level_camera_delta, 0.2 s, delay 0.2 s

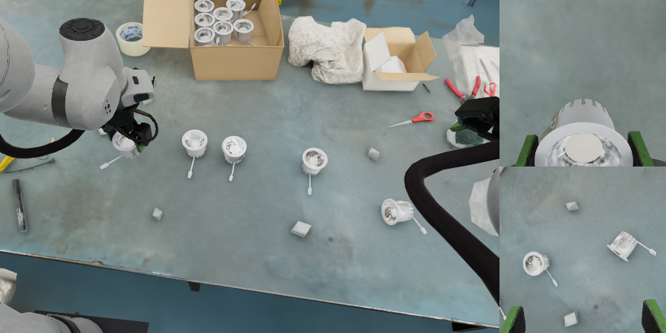R 392 456 306, 6 88 47, 72 28 -63, 86. L -246 753 482, -2 100 2, 93 2 -36, 66. Camera 848, 6 87 49, 100 -7 0

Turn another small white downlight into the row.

R500500500 L530505532499456498460
